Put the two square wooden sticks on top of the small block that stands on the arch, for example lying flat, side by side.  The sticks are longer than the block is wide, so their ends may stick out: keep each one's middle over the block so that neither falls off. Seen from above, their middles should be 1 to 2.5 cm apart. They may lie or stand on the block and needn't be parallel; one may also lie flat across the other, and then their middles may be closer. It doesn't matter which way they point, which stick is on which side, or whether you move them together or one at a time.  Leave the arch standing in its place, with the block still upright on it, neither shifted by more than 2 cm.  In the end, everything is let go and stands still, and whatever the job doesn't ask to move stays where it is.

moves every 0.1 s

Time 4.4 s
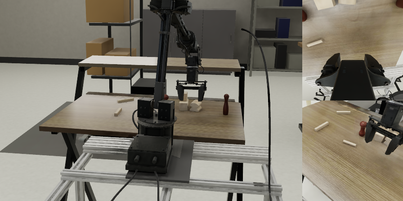C515 R529584558495596472405505532056

R491500503501500500478
R482503504500499500478
R463502510503498499486
R444502516505495499500
R432503518507492499500
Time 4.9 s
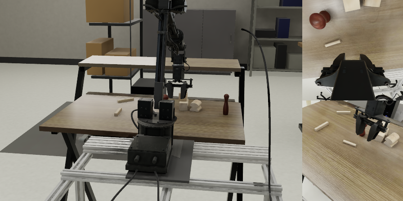C515 R515583563496597477405503531034

R429504519508492499500
R428506518508491499500
R428507518509491499500
R431508517508492499500
R433511517507492499500
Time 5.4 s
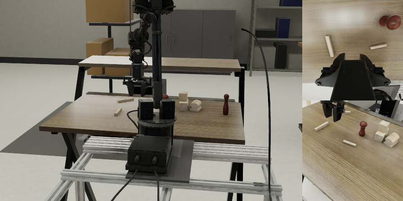C515 R485583571498600491403500523034

R447517513505494499500
R459521509503495499500
R479522504501497499500
R492522501
R500515500
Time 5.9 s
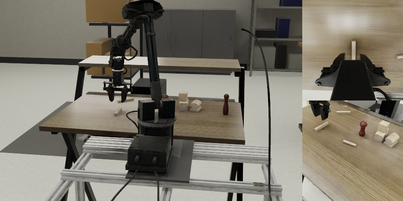C515 R468589575497600497401498517034

R501510499
R501506499
R501506499
R501507499
R501506499
R501504499
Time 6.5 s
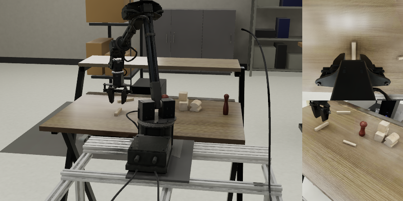C515 R468590576498600497401498517034

R501502500
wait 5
R501507498499500499500
R503513496
R503517495498501499500
R503519495497501499500
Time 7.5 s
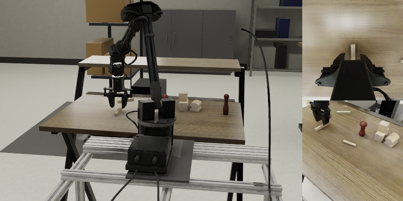C515 R469595576499600497402499517034

R502515497
R502512497
R501506497499500500466
R500502498500500500466
R500501498499500500479
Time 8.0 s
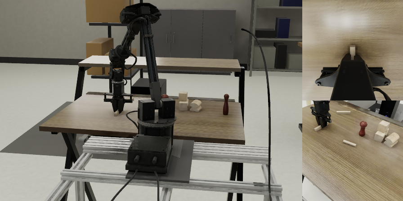C515 R469598575499600496402500517009

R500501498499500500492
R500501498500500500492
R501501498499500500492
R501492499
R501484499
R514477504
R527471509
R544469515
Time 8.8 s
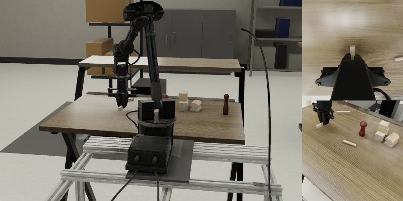C515 R475593575500600493402501517009

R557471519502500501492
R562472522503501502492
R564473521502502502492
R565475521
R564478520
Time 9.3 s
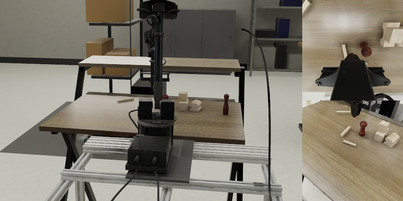C515 R503580585499600496401500517000

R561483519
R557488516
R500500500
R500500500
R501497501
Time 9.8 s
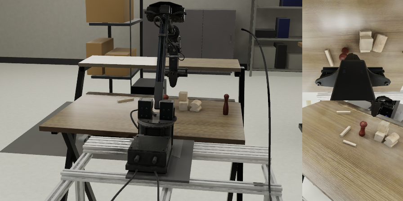C515 R516579588499600494402500519000

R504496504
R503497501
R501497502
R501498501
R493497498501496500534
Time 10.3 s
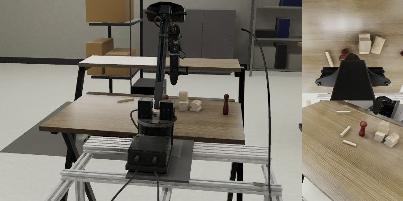C515 R517577589499600496402500519004

R485497494501495500534
R466498484500489500525
R451497475500484500506
R437496468501476500500
R433496462501472500500
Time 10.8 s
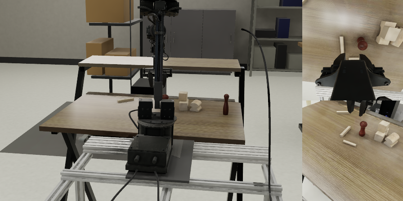C515 R499577578499600494400499498033

R435496456501468500500
R437496452501465500500
R440496448502464500500
R443496446502463500500
R447497442501462500500
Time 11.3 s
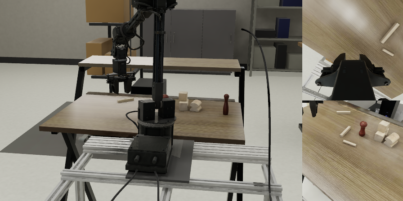C515 R473577556502600494413499451033

R450498439501461500500
R454498436501462501500
R457498433501462501500
R462498431501465501500
R466498429501467501500
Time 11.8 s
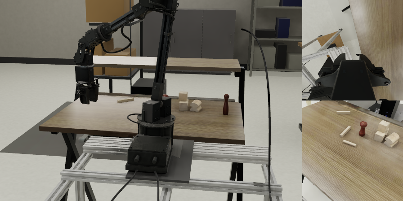C515 R450576521505600497461499408033

R472498433500472501500
R478499437500478500500
R485500448501485500500
R489500457500488500500
R493500470500493500500
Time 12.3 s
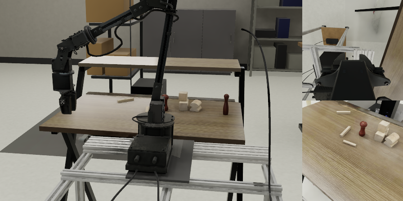C515 R443576497505600499491500400033

R496501479
R497500489
R498499495
R499499498
R499499498
R499500498
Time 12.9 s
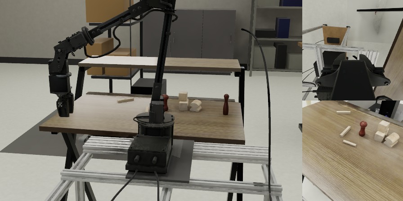C515 R442576493505600499493500400033

R499500498
hold
hold
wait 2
R502500508500502500500
R503501517500504500500
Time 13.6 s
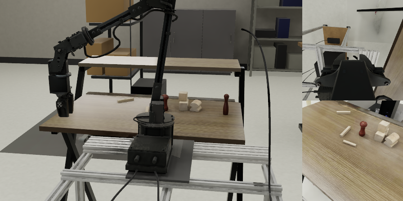C515 R442576494505600499491500400033

R509503538500511500500
R514505555500518500500
R520505566500524501500
R526506569500528501500
R532508568501532500500
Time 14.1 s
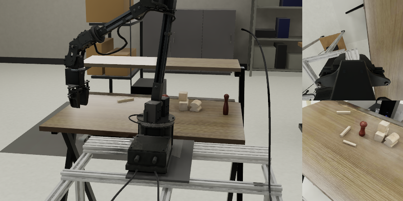C515 R448577520502600498456499410033

R535508567500534500500
R538508564500535500500
R541509563501536500500
R543508561501536500500
R546509558501537500500
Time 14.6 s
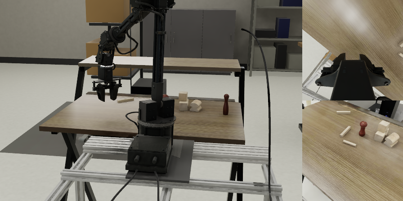C515 R464580550501600497415499448033

R550510556501535500500
R553510553501533500500
R554511547500529500500
R553512542500525500500
R544516530500519500500
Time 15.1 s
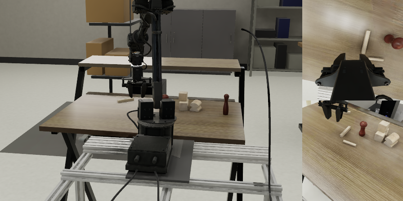C515 R487585574499600499400499492033

R535518521500514500500
R520517511500508500500
R509516505500504500500
R504509501
R502503500
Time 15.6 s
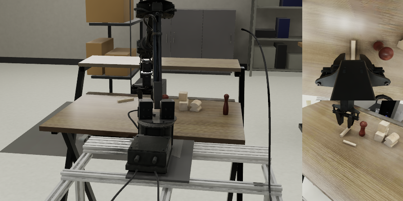C515 R493591579499600499400499501033

R503501499
R503501500
R503501499
R502501500
R502501499
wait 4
R499506499
R499512497499499500500
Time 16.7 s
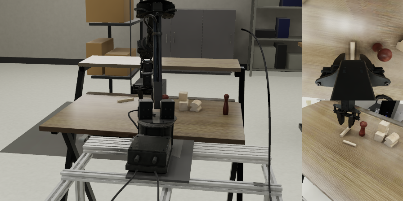C515 R493591580499600501400499502033

R499516496
R499519494
R499516496
R499512496
R499507497498499500467
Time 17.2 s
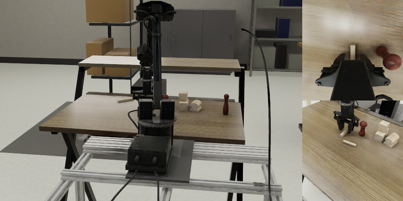C515 R493597579499600500400499502026

R499504497498499500467
R499503497499499500480
R499502497499499500491
R499502498499499500491
R499502498499499500492
R499502497
R500501498
R500501498
hold
R500501499499500500514
R500501499499500500508
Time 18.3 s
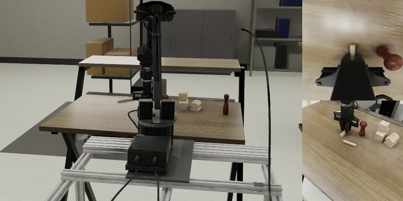C515 R493598579499600499400499502014

R500501499500500500506
hold
R500498502
R500498502
R501499502
R500500502
R500501501501499499500
hold
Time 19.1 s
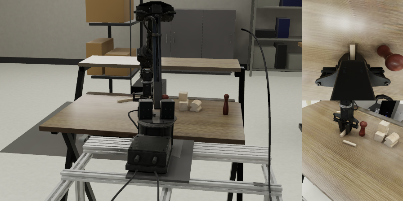C515 R493599578499600499400499502017

R501501501
hold
R500501500500499500482
R500501500500499500482
R501501500500500500491
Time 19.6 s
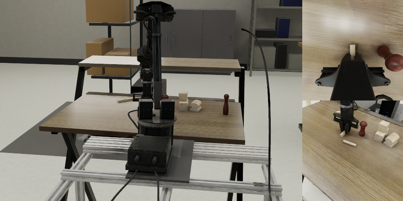C515 R493599579499600499400499502009

R501501500500500500491
R500501500500500500491
R500492500
R500484499
R502465501
R505448503
R518441510503500500491
R530440516504500501491
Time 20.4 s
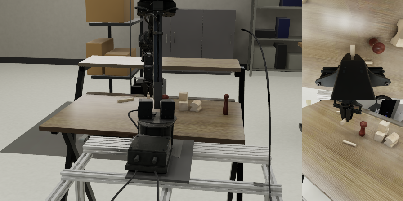C515 R496582579499600497400499501009

R547456520503501501491
R558470524503502500491
R558491521
R555506519
R540518513
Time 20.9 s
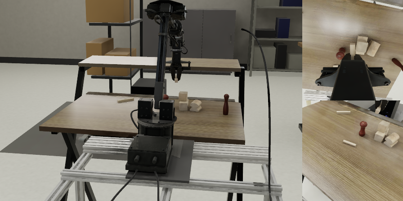C515 R520574589500600501400500502009

R528522508
R513518504
R505513502
R501505502
hold
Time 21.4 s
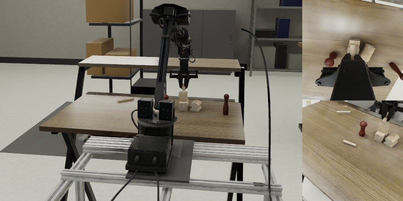C515 R525580590499600499400499504009

hold
hold
hold
hold
R500504499
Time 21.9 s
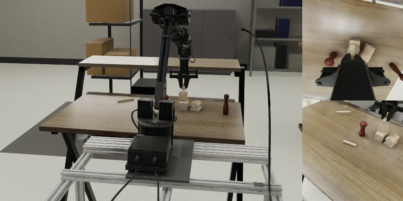C515 R525580591499600500400499503009

R499507499
R499509499
R499510498499500501491
R499509498
R500508498
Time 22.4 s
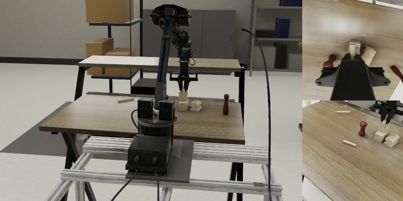C515 R525583591499600501400499503009

R500505498499499500525
R500503498499499500525
R500501499500500501520
hold
hold
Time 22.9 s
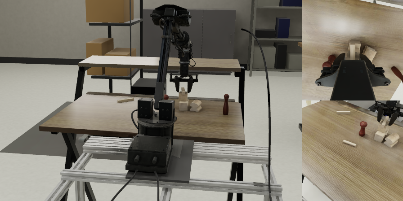C515 R525584591498600501400498502033

R500501498
hold
R500491499
R499481500
R497468502500501499500
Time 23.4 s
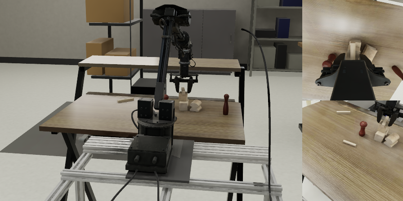C515 R525583590497600498400497502033

R495458503501503499500
R476469513502511499500
R457485519502519499500
R439503523500525500500
R430514525499530500500
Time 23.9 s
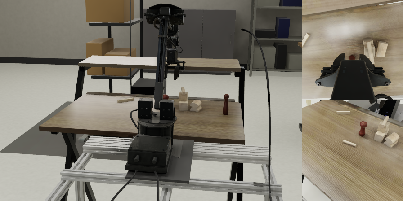C515 R514573596497600503405496530033

R430522525498533500500
R432524524498533500500
R437524522498530500500
R440526520498526499500
R450524515499519499500
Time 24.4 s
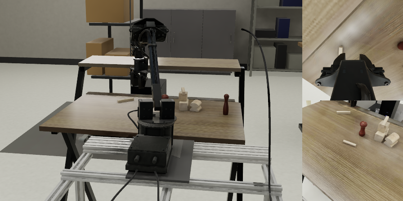C515 R484585610495600502439496579033

R459522512499513499500
R474516506499507500500
R486513503
R494506501
R497500502
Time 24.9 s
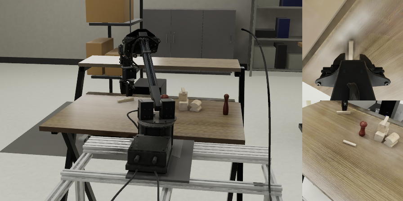C515 R475592611496600499444498583033

R498497502
R498497501
R498498501
R498498500
R499498500
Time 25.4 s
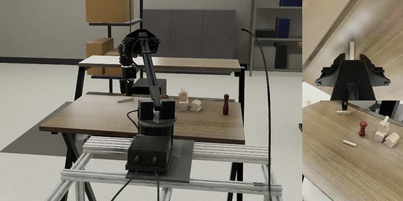C515 R475592612495600500446497584033

hold
hold
R498505500
R497512499
R497516498
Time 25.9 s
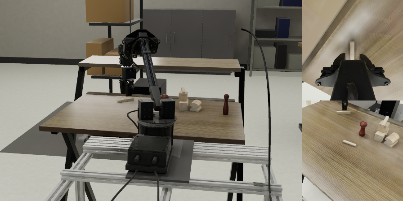C515 R475592612495600501447497585033

R496518499
R498517497
R498514497
R499509498499500500466
R499505499499500500466
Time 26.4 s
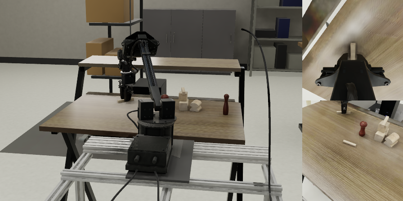C515 R474597612495600501447497585015

R499504498499500500479
R499503499499500500492
R499503498499500500492
R499504498499500500492
R500503499
R500502499
R500502499
R500502499
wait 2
R499493500
R500485500
R516478494501503500492
R531470489501506500492
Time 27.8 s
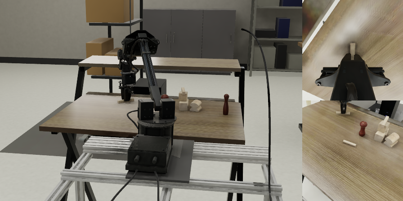C515 R475597610496600498447500585009

R546462486502511501492
R557459487504514501492
R565462485503517500492
R564464483503518500492
R562467482503517500492
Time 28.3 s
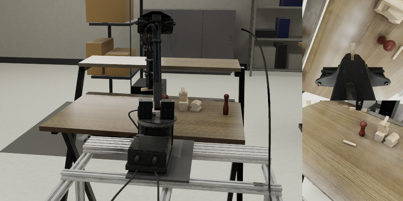C515 R501582600496600498467501594009

R562468481503517500492
R559473482503515500492
R556476482503513500492
R544488485502509500492
R534496488502506500492
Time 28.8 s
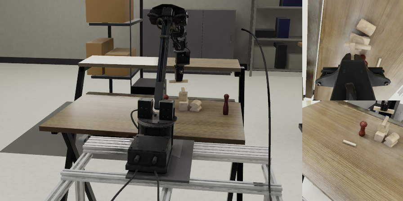C515 R524575594497600502489498599009

R518504492
R508506496
R502501499
R502497499
R501496500
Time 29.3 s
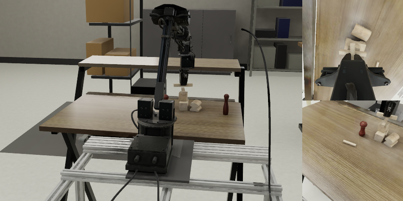C515 R528578591496600500492499600009

R502496500
R501496500
R502495500
R502497500
R501497500
R501498500
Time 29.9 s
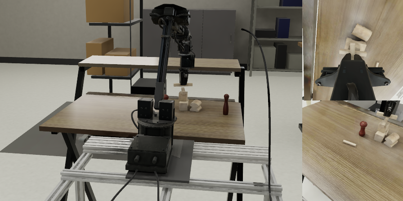C515 R528577592496600501490498599009

hold
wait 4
R500505499499501500492
R500509499
R500512499498502500492
R500512499
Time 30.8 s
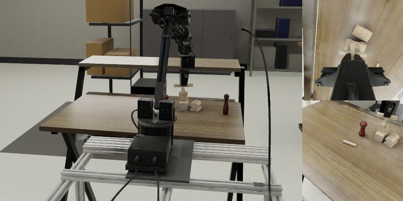C515 R528578592496600502490497599009

R500510500
R500511499
R500508499499501500526
R500505499499501500526
R500504499499501500520
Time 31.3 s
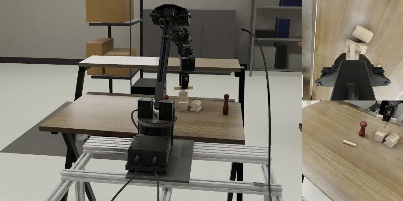C515 R528580592496600502490497599031

R500504499
R500504499
R501504499
R500503500
R500493500
R500483499
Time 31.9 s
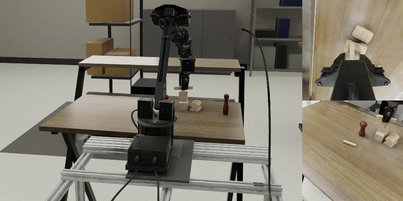C515 R528581591496600501490498599033

R498470501
R498463501
R481465502
R463473501501500500500
R457483499
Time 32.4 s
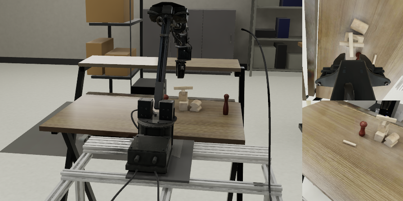C515 R522570591495600500493499600033

R454487500
R466491500
R477493499
R487496498
R495496497
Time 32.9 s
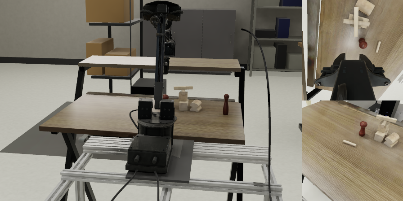C515 R510567592495600502490498600033

R497497498
R498497498
R498497498
R498497498
R498497498
R498499499
